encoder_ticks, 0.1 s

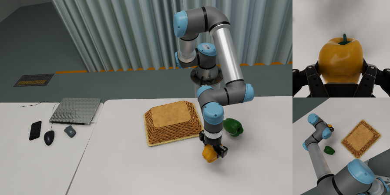R joints 133 -120 -87 -63 90 235, 576 349 86, -1 0 -100, 21 98 -1, 71. Camera 1063 597 1039, -44 -56 -70, -63 75 -20
3556,679,1058,1329,3075,4719,71

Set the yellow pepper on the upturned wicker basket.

3526,753,1057,1261,3075,4572,31
